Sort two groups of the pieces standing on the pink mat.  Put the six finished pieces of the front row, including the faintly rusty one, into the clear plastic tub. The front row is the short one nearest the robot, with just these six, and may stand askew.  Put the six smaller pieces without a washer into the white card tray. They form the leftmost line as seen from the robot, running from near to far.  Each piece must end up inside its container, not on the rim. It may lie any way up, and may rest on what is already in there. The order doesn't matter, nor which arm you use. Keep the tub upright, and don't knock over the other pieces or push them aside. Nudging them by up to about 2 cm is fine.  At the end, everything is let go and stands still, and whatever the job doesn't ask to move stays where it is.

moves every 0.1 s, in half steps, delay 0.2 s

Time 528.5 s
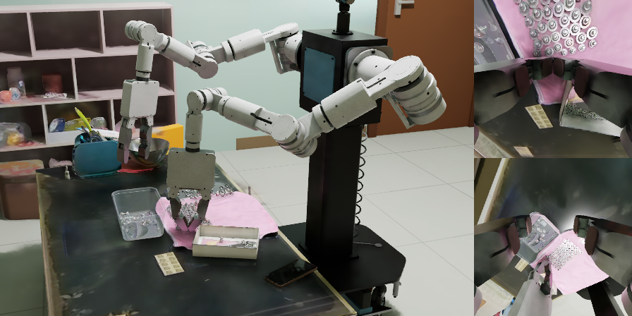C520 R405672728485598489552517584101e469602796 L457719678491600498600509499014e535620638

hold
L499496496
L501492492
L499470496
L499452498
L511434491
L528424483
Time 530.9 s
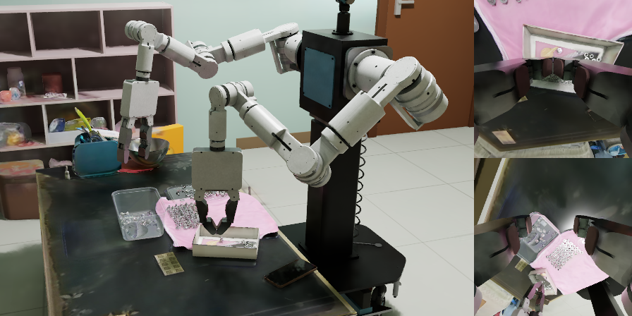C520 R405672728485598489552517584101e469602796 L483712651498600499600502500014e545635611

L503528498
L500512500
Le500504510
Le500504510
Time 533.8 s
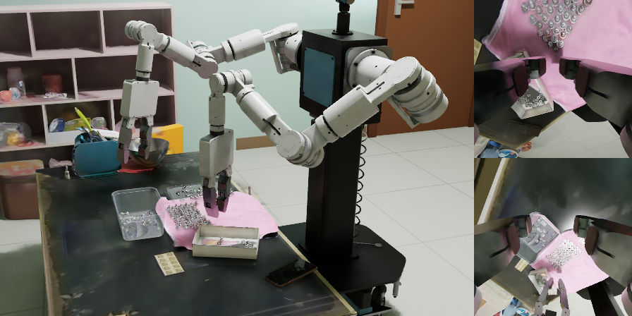C520 R405672728485598489552517584101e469602796 L482707684499600499552501585038e539630636

hold
hold
L496510501500494500493
L488520501500488500493
L491536507502492499500
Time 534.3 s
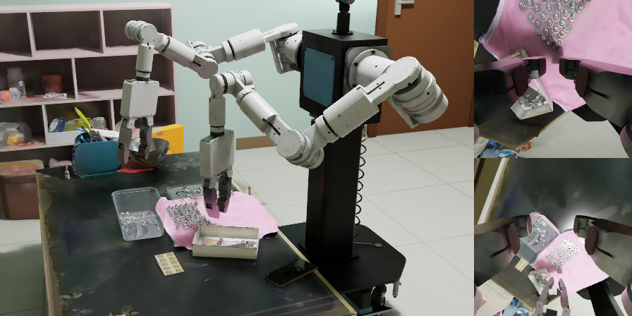C520 R405672728485598489552517584101e469602796 L481708683499600499551501586032e539630635

L494546512
L497542510e502506496
L499534508500500500506e502504496
L500524503
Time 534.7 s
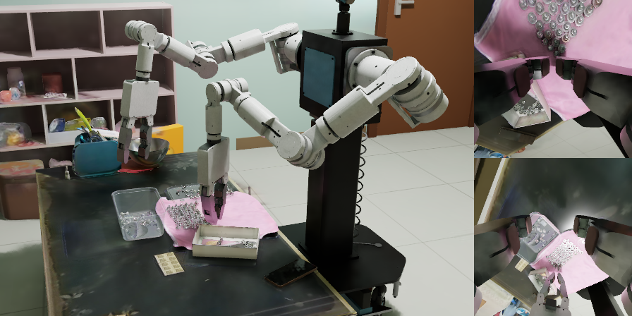C520 R405672728485598489552517584101e469602796 L479716686499600500548500588031e540631636

L498514501
L495508504
L491502507
L494500505
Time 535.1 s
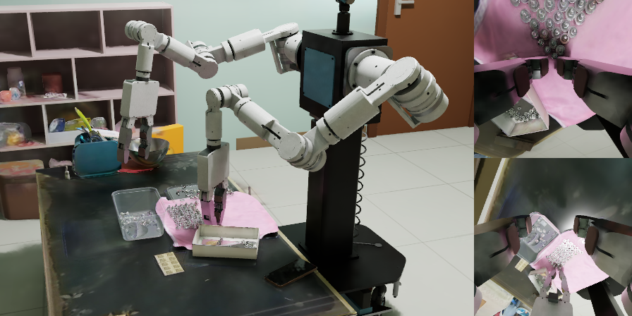C520 R405672728485598489552517584101e469602796 L479720686499600500547501588025e540632636

L498500501500500500505
hold
hold
hold
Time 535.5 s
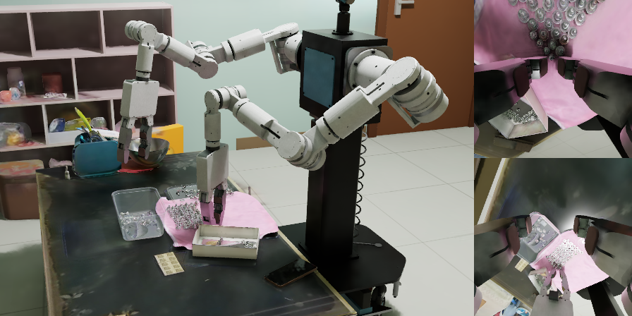C520 R405672728485598489552517584101e469602796 L479720687499600500547500588032e540632637

hold
hold
L500500500500500500505
hold
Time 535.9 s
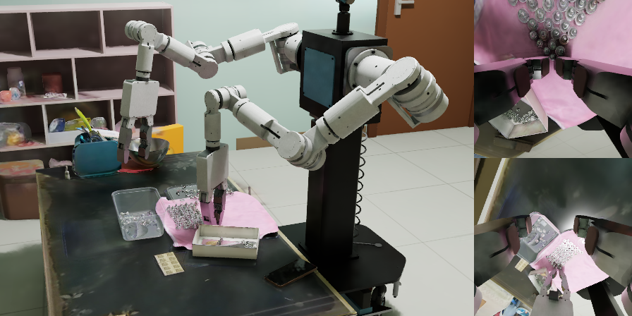C520 R405672728485598489552517584101e469602796 L479720687499600500547500588028e540632637

hold
hold
hold
hold
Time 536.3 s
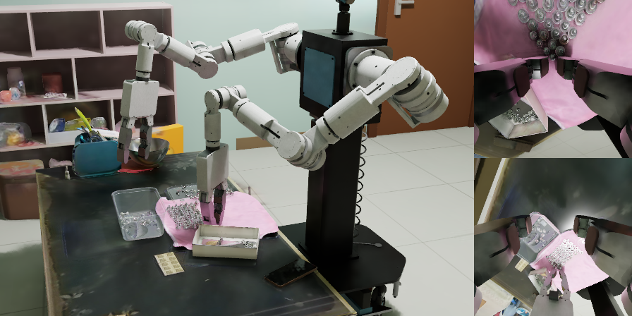C520 R405672728485598489552517584101e469602796 L479720687499600500547500588024e540632637

L500500500500500500505
hold
hold
L498500501
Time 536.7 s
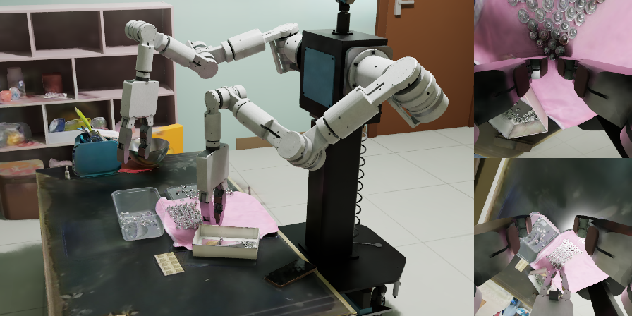C520 R405672728485598489552517584101e469602796 L479720687499600500547500588032e540632637

L494500502
L496502501500502500492
L498502501500500500495
L500502500500500500496
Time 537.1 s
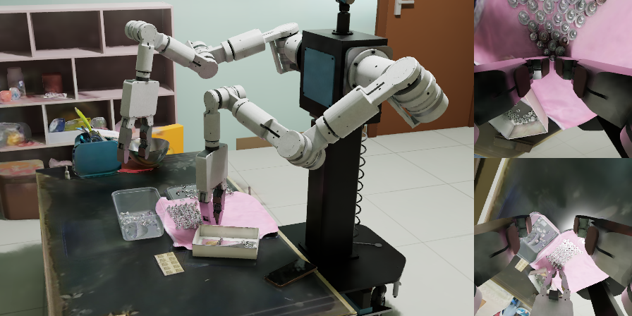C520 R405672728485598489552517584101e469602796 L478720687499600500547500588019e540631637

L500500500500500500495
L500500500500500500505
hold
hold
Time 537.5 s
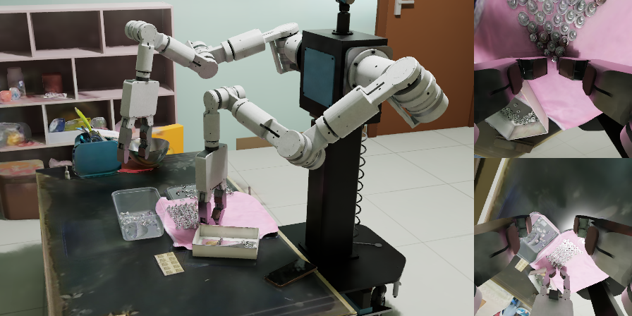C520 R405672728485598489552517584101e469602796 L478720687499600500547500588013e540631637

hold
hold
L504496499
L508492497
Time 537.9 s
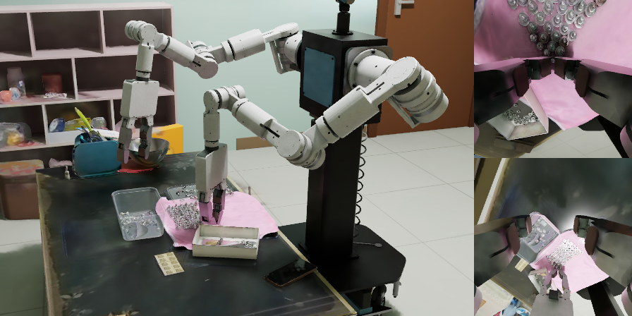C520 R405672728485598489552517584101e469602796 L478720687499600500547500588015e540631637

L504472492
L502450486
L501434479
L502426473
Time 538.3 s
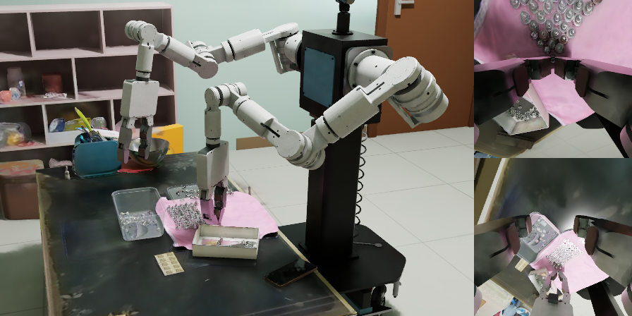C520 R405672728485598489552517584101e469602796 L479714686499600500548501588015e539630636

L502448476
L504472482
L501488492e495488481
Le495490486
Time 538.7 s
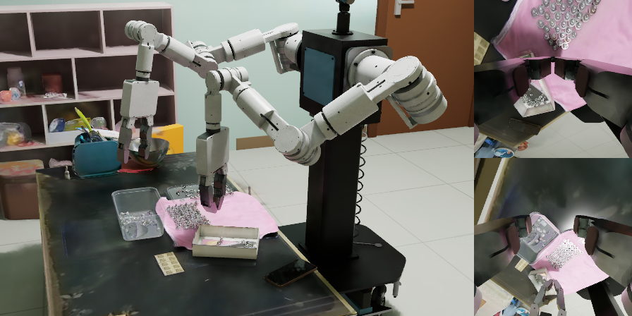C520 R405672728485598489552517584101e469602796 L479703680499600500548501588015e537626633

L498500494
hold
hold
hold
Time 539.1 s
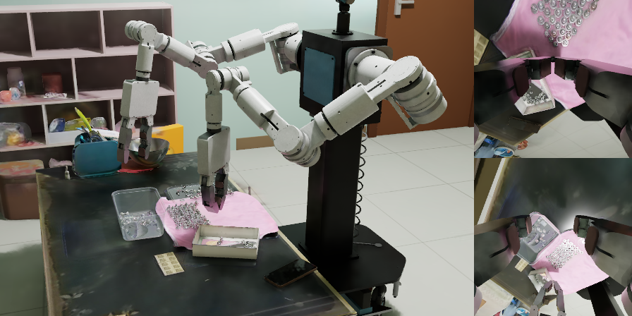C520 R405672728485598489552517584101e469602796 L480703680499600500548500588015e537626630

hold
L498500478500494500500
L497500457498488501500
L494502421497480500500
L492504392499472498500
L493528397500472500500
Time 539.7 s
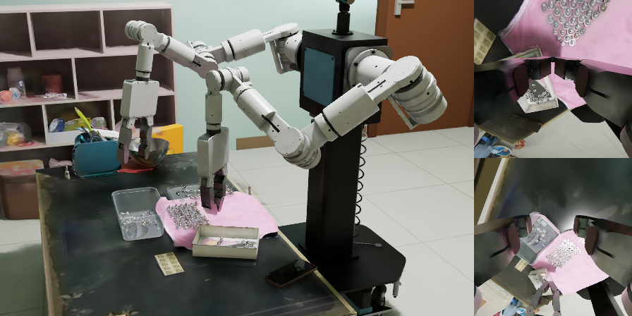C520 R405672728485598489552517584101e469602796 L479702671499600499540501592015e538627625

L494550411500476500500e525524435
L499558447499486498500e521522458
L502560476
L504546495
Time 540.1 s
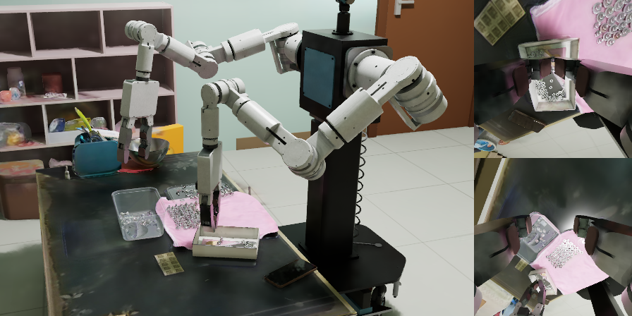C520 R405672728485598489552517584101e469602796 L477710652499600498523502597015e542631614

L502532496
L500516500
L502504499
hold
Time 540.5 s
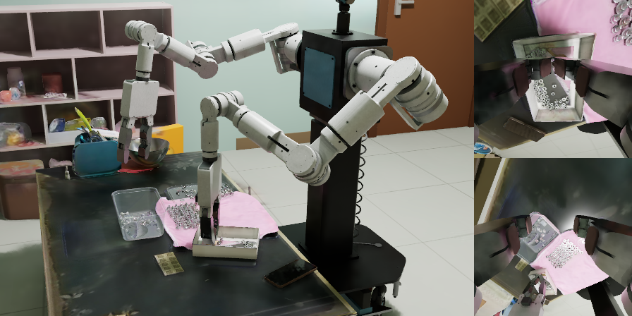C520 R405672728485598489552517584101e469602796 L477718652499600498523502597015e544634613

hold
L500500500500500500519
L500498500500500500519
L500496500500500500505
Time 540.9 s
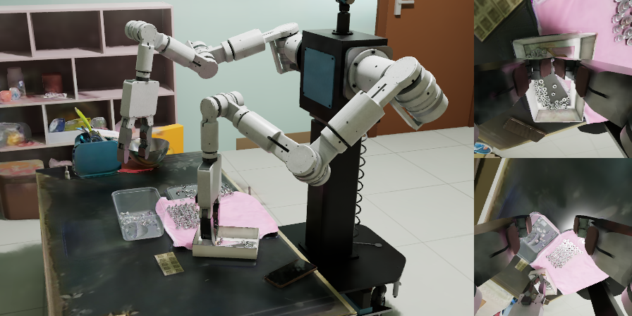C520 R405672728485598489552517584101e469602796 L477718652499600498523502597029e544634613

L500496500
L501474504
L502452509500502500500
L503436546501512502506
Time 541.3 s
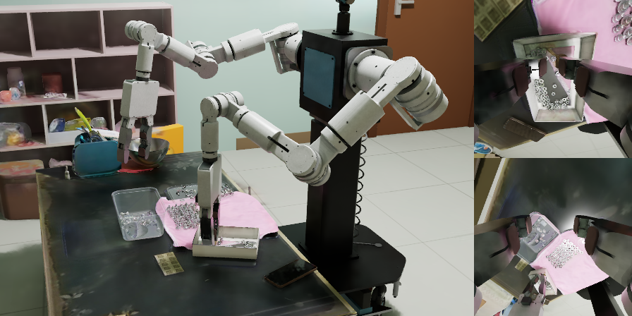C520 R405672728485598489552517584101e469602796 L478716651500600498523502597034e543633614

L510426581501522502507
L512428600501526502500
L514434606501526502500
L508464588500522503500
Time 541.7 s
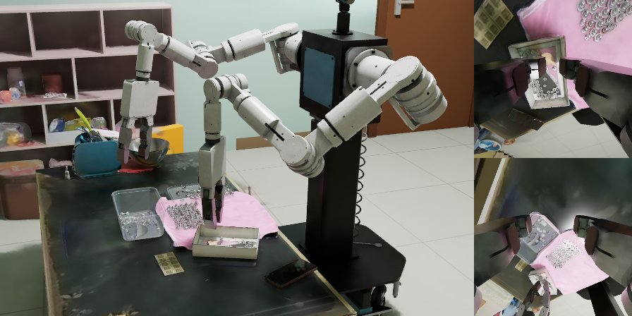C520 R405672728485598489552517584101e469602796 L480702666499600499536501593038e539627621

L502494567498516501500
L497528538500508500500
L491552517
L494546505
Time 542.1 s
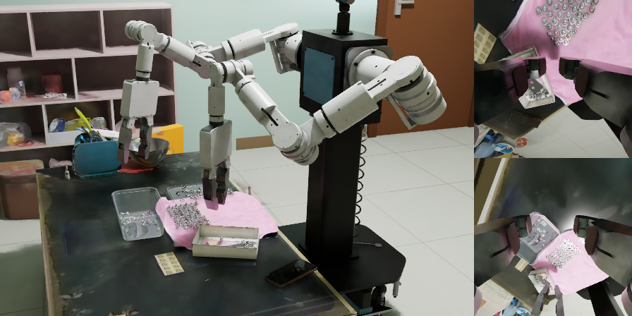C520 R405672728485598489552517584101e469602796 L480699682497600500547502588038e536623630

L497530502
L498514501
L500504500
hold
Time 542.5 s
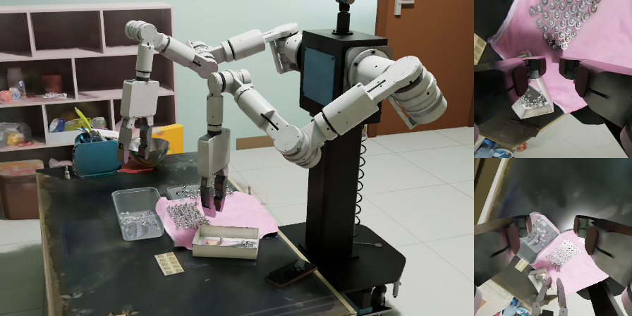C520 R405672728485598489552517584101e469602796 L479706682498600499547502588038e537626631

hold
L500512500500502500493
L501522502500502500493
L498536501
L492548503
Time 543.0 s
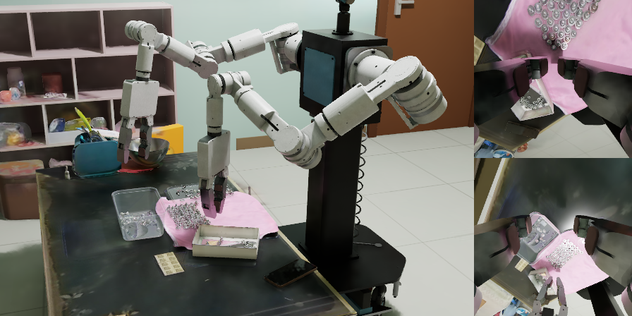C520 R405672728485598489552517584101e469602796 L479708682498600499548502588030e537627631

L492544503
L495536504499498498505
L498524501500500500505
L498514501e509516511
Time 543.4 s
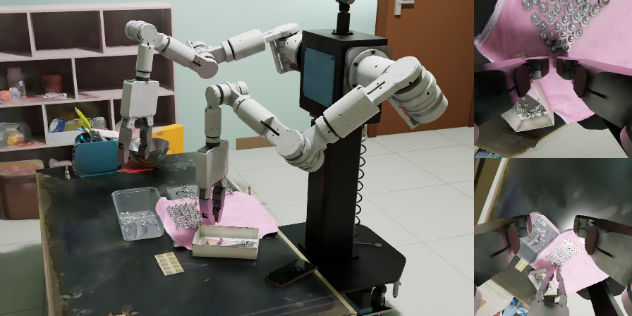C520 R405672728485598489552517584101e469602796 L477717683498600499547502588032e539629632

L494508502e505508519
L492504509
L489500509
L488498507
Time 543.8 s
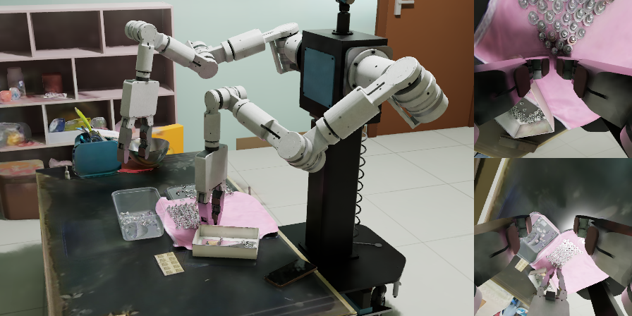C520 R405672728485598489552517584101e469602796 L477720684498600499548502588025e539631634

L489500506
L491500505
L496500501
hold
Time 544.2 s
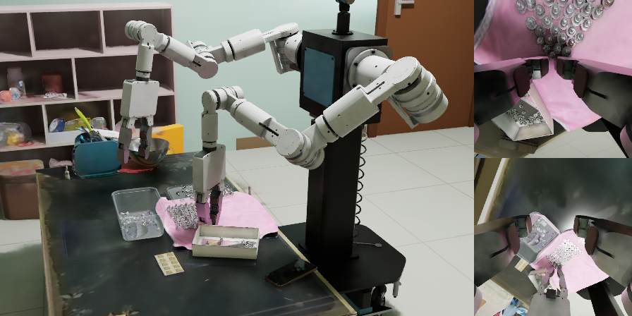C520 R405672728485598489552517584101e469602796 L475720685498600499549502587030e539629636

hold
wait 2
L497500502
L492500503
L492500503
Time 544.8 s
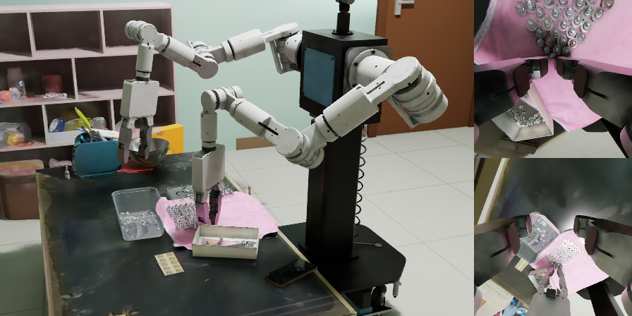C520 R405672728485598489552517584101e469602796 L474720685498600499549502587029e538629636

L495500504
L498502501500498500492
L498504501500498500492
L500502500499500498496
